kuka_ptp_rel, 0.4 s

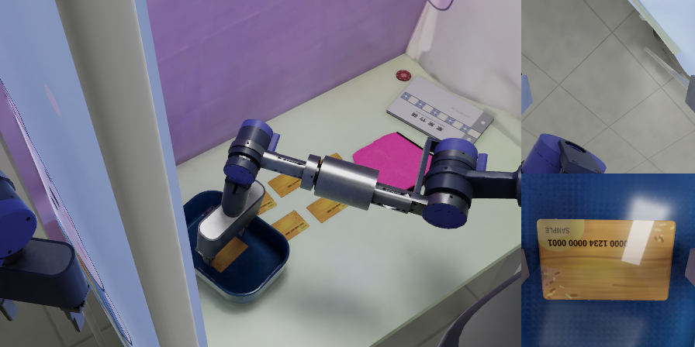R joints 158 -111 -99 -25 -2 84 23, 556 77 29, 18 4 -98, 27 -96 1, 90. L joints 17 53 -67 -108 -95 145 -38, 406 443 378, -1 0 -100, -69 -73 0, 90. Camera -84 414 1199, 51 -34 -79, -56 -83 0

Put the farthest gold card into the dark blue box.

R: PTP_REL {A1 0.01, A2 0.06, A3 0.02, A4 -4.55, A5 0.02, A6 4.55, A7 -0.22}
L: GRIP(89.6)
